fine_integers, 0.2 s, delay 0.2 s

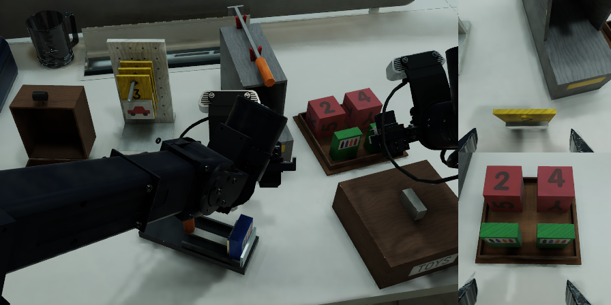R 417 -261 121, 69 12 -71, 17 -99 -1, 59. L 414 -13 97, 75 -12 -65, -16 -99 1, 64. Camera -37 54 602, 67 -10 -73, -14 -99 0
41695,-26079,12078,-28333,-2328,-11659,5919,41384,-1275,9714,27813,-2139,12856,6388

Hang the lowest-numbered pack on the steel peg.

41694,-26078,12076,-28334,-2324,-11665,5970,43548,-1634,7183,27829,-2144,12816,6368
